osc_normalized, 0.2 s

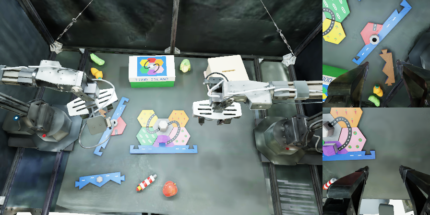R 2 -148 175, 0 1 -100, 3 -100 -1, 50. L 12 241 192, 0 -1 -100, -42 91 -1, 45. Camera -271 19 890, 41 1 -91, 5 -100 1

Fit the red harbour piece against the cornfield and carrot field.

[0.000, 0.000, 0.000, 0.000, 0.000, 0.000, -0.69, 0.020, -0.010, -0.102, 0.002, 0.001, 0.198, -0.58]
